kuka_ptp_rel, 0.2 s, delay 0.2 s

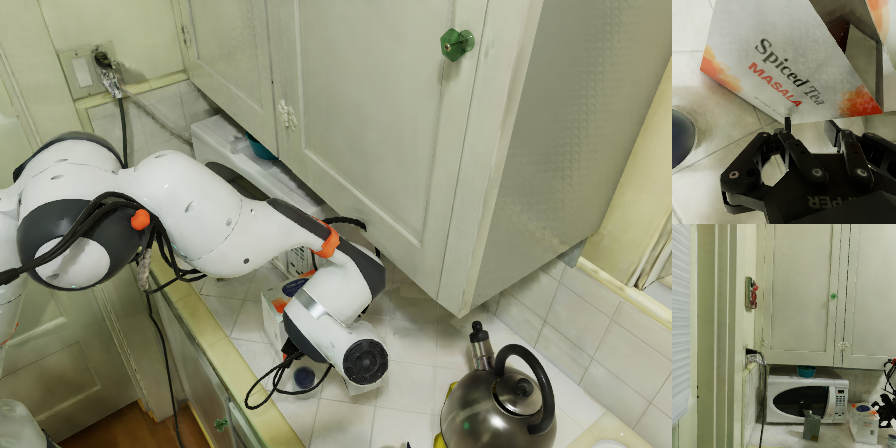R joints -42 28 -2 -119 73 129 -14, 519 -305 49, 60 44 -67, 78 -13 62, 46. Camera -120 -636 944, 67 36 -65, 47 -88 0

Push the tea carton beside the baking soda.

PTP_REL {A1 1.71, A2 -3.07, A3 -0.25, A4 -4.36, A5 -0.03, A6 2.76, A7 3.59}
GRIP(46.2)
